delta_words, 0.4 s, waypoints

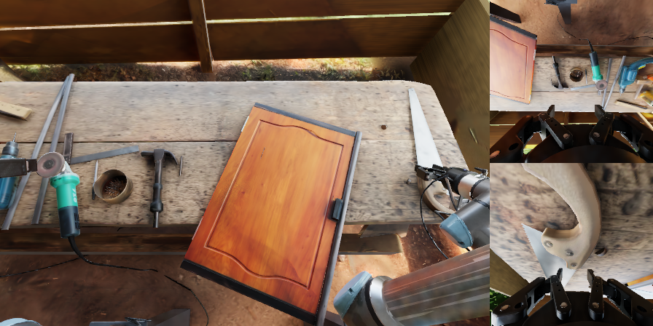R 638 776 363, -2 74 67, -100 0 -2, 57. L -422 391 189, 1 87 49, -100 2 -1, 88. Camera 814, 0 90 44, 100 0 0

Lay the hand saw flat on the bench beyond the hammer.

R down 9 ccw 1 close 40
